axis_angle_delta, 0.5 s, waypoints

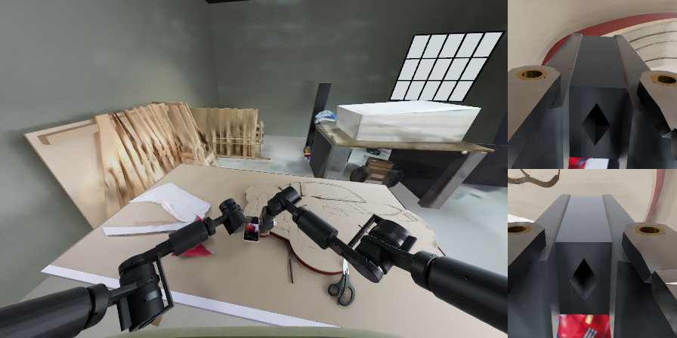R 691 -39 63, 48 9 -87, -88 -1 -48, 0. L 700 65 71, 50 -8 -86, 87 0 50, 0. Base. Camera 112 -1 751, 87 0 -50, 0 -100 0

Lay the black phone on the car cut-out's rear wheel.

right position: 0.0 0.0 0.0; rotation: -0.78 0.27 -0.56 0.1
left position: 0.0 0.0 0.0
base: 2.5 -0.2 0.0
